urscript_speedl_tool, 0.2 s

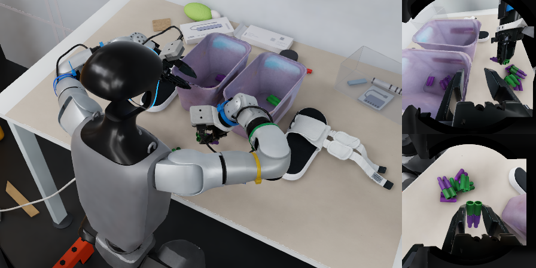R 4 850 776, -58 80 16, -12 -28 95, 29. L -27 766 901, 83 51 -24, -34 11 -93, 39. Camera 929, 0 74 68, 100 0 0

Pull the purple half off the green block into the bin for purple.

speedl(in_tool([-0.004, 0.003, -0.039, -0.73, 0.80, 0.73]), a=5) # right
rq_move(255) # right
speedl(in_tool([-0.065, 0.195, 0.026, -0.58, 0.51, 0.44]), a=5) # left
rq_move(130) # left
